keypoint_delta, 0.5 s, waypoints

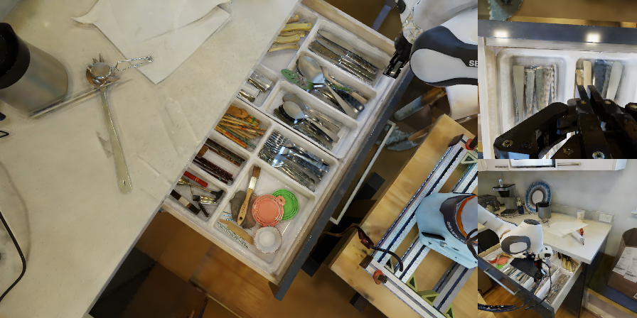R 401 753 361, 7 100 -6, -52 -1 -86, 7. Camera 749, 1 99 16, 100 -1 0

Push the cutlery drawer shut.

R544503368529494478535494490
